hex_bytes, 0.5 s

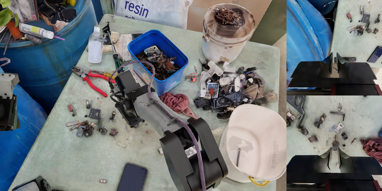R -33 777 325, -20 95 24, 80 2 60, 20. L -389 635 259, 5 91 41, 99 0 -11, 13. Camera 815, 0 87 49, 100 0 0

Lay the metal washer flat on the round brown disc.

7EC8128687FA7FE7FCD7F800800800800800800D9F
